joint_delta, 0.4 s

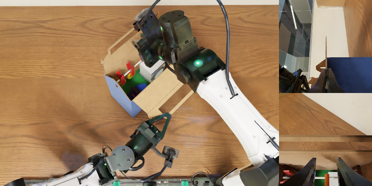R joints 32 97 93 -31 -11 -8, 415 36 291, 58 58 -58, 70 -71 -1, 30. L joints -65 67 17 51 -18 90, 205 -44 217, 70 -71 0, 1 1 -100, 3. Camera 53 36 883, 32 0 -95, 0 -100 0

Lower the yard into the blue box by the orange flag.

R503526520454514496501 L499499503485493493497
